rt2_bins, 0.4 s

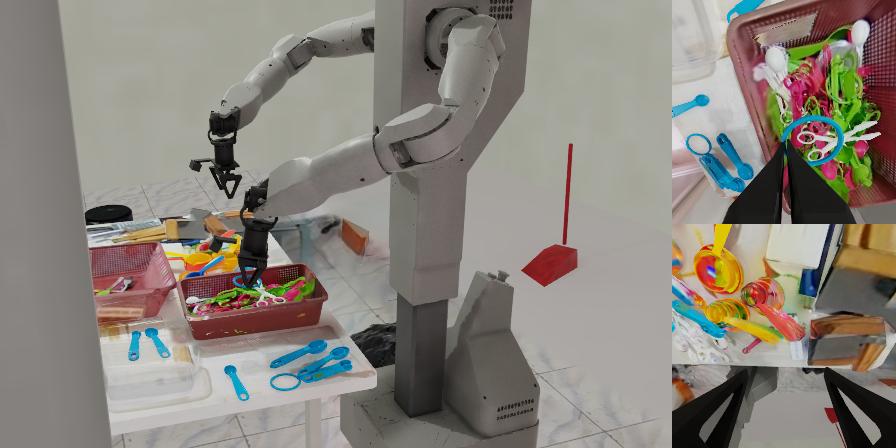R 518 -318 191, 0 0 -100, 0 -100 0, 89. L 609 241 133, 17 -4 -98, -31 -95 -1, 4. Base. Head 9 54. Camera 1038 1841 884, -36 -87 -34, -93 38 0

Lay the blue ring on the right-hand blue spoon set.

0 128 128 128 128 128 128 0 117 91 129 127 123 120 255 128 128 128 128 128
